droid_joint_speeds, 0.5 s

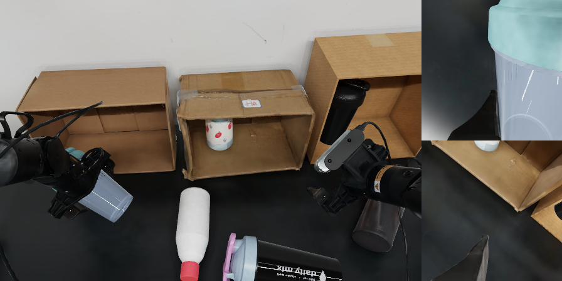R joints 14 97 -39 -24 -12 -8, 386 -180 136, 67 25 -69, 60 -74 31, 98. L joints 2 107 -56 -6 20 -49, 396 290 94, 39 -4 -92, 74 -58 34, 77. Camera 15 44 635, 68 1 -73, -2 -100 -3

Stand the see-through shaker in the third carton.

[0.40, -0.12, -0.24, 0.33, 0.89, -0.40, 0.00, -0.01, -0.15, 0.49, -0.42, -0.81, 0.70, 0.38]
